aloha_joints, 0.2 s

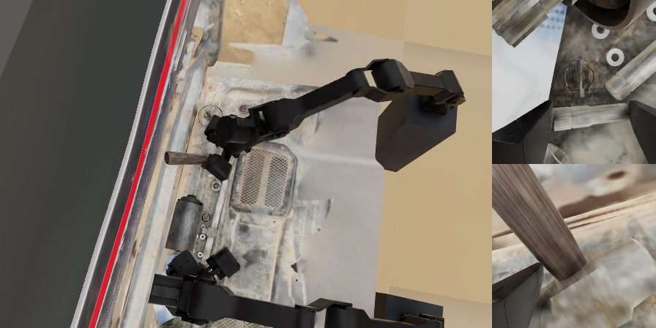R joints 28 145 119 -19 5 39, 582 -10 73, 66 26 -71, -6 -92 -40, 69. L joints 2 146 130 -64 15 42, 535 284 54, 18 -24 -95, -66 -75 6, 48. Camera 426 260 1036, 6 -27 -96, -98 -21 0
[0.041, 2.555, 2.276, -1.111, 0.253, 0.734, 0.56, 0.489, 2.535, 2.075, -0.327, 0.080, 0.675, 0.81]

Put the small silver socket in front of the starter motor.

[0.041, 2.555, 2.276, -1.111, 0.253, 0.734, 0.52, 0.488, 2.546, 2.079, -0.337, 0.081, 0.675, 0.62]
